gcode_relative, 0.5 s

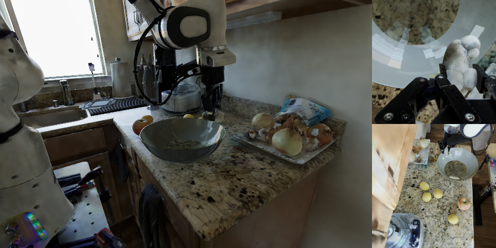R 517 -45 153, 12 4 -99, 88 46 12, 40. Camera 112 -474 348, 52 77 -36, 82 -57 -3

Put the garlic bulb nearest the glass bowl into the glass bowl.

G91 G1 X-61.6 Y22.1 Z-82.3 A-1.6 B4.6 C8.8 S0.0
